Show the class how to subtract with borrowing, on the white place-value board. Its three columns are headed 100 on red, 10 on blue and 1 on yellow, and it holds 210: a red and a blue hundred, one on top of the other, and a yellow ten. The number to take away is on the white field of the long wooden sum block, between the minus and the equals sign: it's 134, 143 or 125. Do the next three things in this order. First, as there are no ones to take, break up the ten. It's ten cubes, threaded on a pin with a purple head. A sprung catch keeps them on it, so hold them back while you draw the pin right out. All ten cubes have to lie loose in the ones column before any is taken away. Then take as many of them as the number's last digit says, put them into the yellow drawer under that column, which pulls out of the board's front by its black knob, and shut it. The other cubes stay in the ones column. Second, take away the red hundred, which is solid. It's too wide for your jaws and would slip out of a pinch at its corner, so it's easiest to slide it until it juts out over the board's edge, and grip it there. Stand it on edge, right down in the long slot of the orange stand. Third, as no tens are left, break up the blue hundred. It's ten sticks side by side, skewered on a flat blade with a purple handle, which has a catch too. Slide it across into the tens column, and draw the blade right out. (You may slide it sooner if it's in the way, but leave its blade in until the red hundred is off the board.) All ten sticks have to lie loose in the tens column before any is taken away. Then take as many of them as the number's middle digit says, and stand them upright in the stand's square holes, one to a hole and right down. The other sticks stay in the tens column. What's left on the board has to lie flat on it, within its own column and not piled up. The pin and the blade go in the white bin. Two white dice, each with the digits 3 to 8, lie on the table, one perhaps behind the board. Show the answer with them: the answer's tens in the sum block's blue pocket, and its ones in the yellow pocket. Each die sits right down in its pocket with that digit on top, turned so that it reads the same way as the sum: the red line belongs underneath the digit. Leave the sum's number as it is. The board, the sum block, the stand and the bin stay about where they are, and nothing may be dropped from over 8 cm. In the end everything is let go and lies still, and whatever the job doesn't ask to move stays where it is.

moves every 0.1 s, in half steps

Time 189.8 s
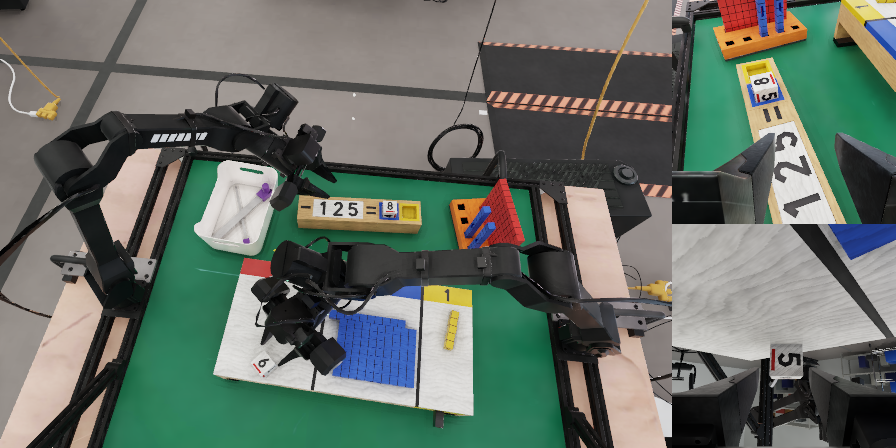C564 R476679272442562446568500427043 L501676353580553472467499406036

R498500496
hold
hold
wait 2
R494506494
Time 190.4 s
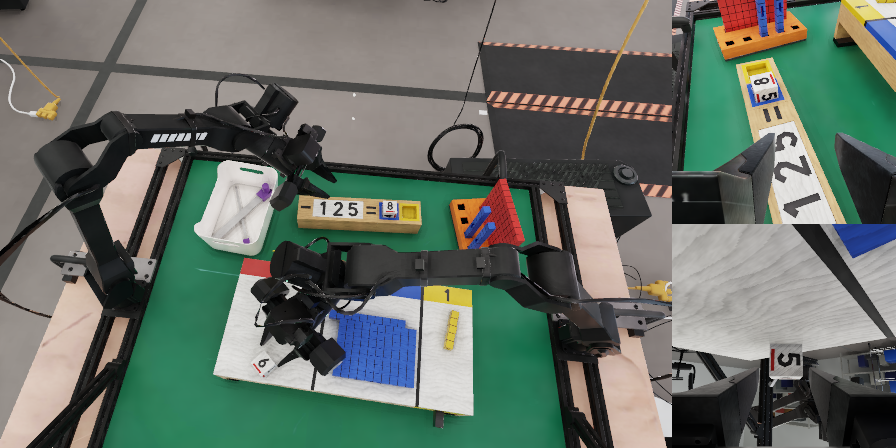C564 R476679272442561446568500427043 L501676353580553472467499406036

R483516482
R482522478
R489514488
R496504500
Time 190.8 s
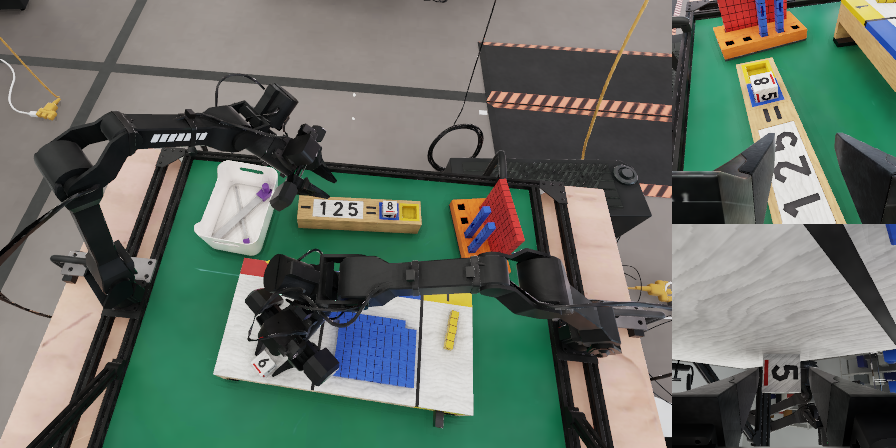C564 R473682268443561446568500427043 L501676353580553472467499406036

hold
hold
hold
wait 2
R500500500500500500460
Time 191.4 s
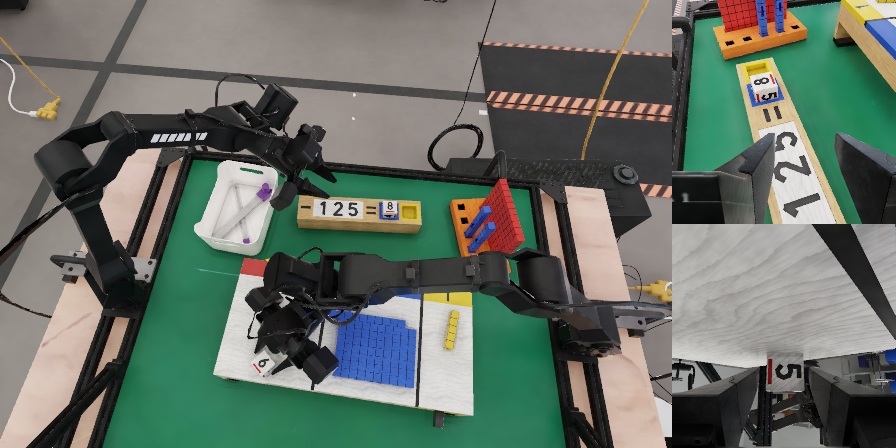C564 R473682269442561446568500427037 L501676353580553472467499406036

R501502497500500500460
R500500500500500500469
R501504502500500500471
R500500500500500500471
R501500497500500500471
hold
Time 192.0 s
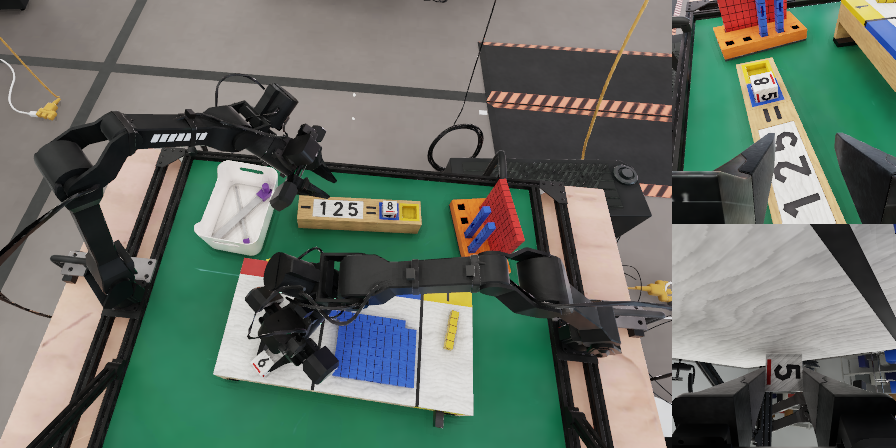C564 R473682269442561446568500427029 L501676353580553472467499406036

hold
hold
hold
R500486500
R500470500
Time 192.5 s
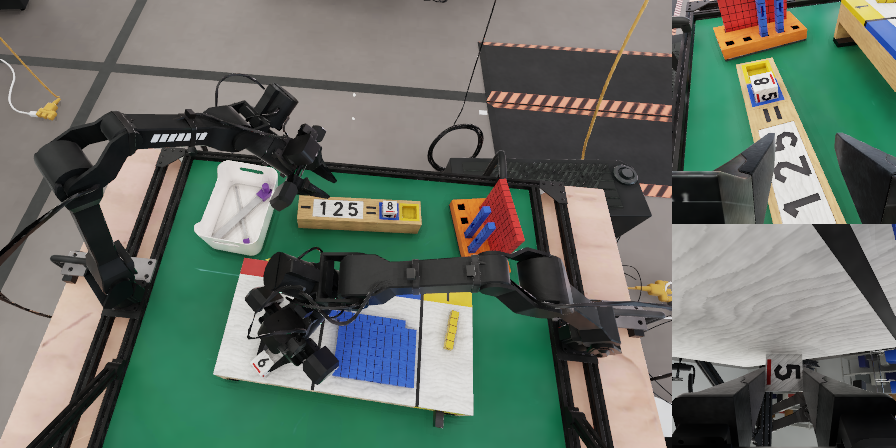C564 R473681269442561446568500427029 L501676353580553472467499406036

R500476500
R500492500
hold
hold
